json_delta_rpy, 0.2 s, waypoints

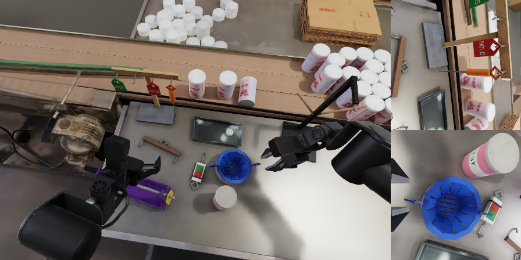R 394 -169 108, -13 42 -90, 92 38 4, 32. L 355 226 173, 80 -12 -58, -16 -99 -2, 107. Camera 156 37 785, 42 6 -90, 14 -99 0

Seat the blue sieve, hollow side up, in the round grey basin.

{"right": {"position": {"x": -9.1, "y": 18.2, "z": 12.1}, "rotation": {"roll": -4.7, "pitch": -4.1, "yaw": 13.7}, "grip": 0.38}}
